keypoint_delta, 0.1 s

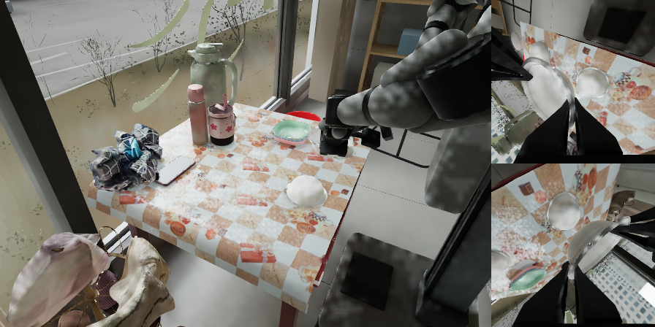R 291 476 826, -68 72 -10, -56 -60 -57, 9. L 238 481 731, 15 85 51, -17 53 -83, 7. Camera 673, 0 58 81, 100 0 0

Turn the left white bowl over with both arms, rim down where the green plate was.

R501495499509506491512512497 L502498499513498496510504490
